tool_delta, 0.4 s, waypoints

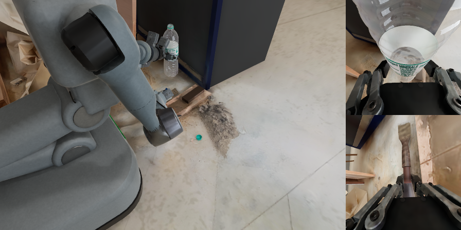R -92 971 983, -4 72 69, 53 60 -59, 20. L -9 695 1049, 44 53 73, 86 0 -51, 77. Camera 993, 0 74 67, 100 0 0

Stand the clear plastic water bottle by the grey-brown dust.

R500500500500500500513 L501500500499500501459
